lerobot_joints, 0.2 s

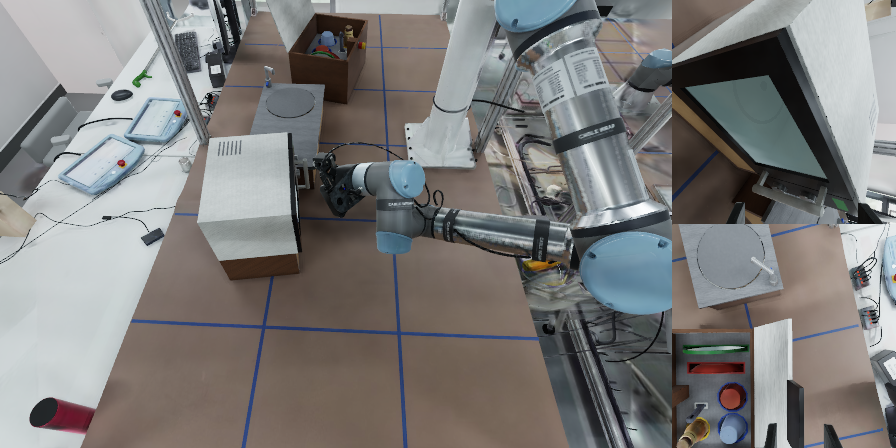R joints 88 -34 84 -137 135 -74, 710 -462 530, 0 0 -100, 97 -23 0, 41. L joints -55 -69 -113 -175 -103 237, 452 493 316, 66 -49 -58, 46 -34 82, 87. Camera 380 1125 1014, 2 -57 -82, -100 -4 0
{"right_j1.pos": 87.6, "right_j2.pos": -34.3, "right_j3.pos": 84.3, "right_j4.pos": -136.8, "right_j5.pos": 134.6, "right_j6.pos": -74.2, "right_grip.pos": 46, "left_j1.pos": -55.3, "left_j2.pos": -68.8, "left_j3.pos": -113.3, "left_j4.pos": -175.0, "left_j5.pos": -102.6, "left_j6.pos": 236.8, "left_grip.pos": 99}

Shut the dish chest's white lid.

{"right_j1.pos": 85.6, "right_j2.pos": -37.6, "right_j3.pos": 85.5, "right_j4.pos": -132.7, "right_j5.pos": 134.5, "right_j6.pos": -71.5, "right_grip.pos": 39, "left_j1.pos": -55.3, "left_j2.pos": -68.8, "left_j3.pos": -113.3, "left_j4.pos": -175.0, "left_j5.pos": -102.6, "left_j6.pos": 236.8, "left_grip.pos": 100}
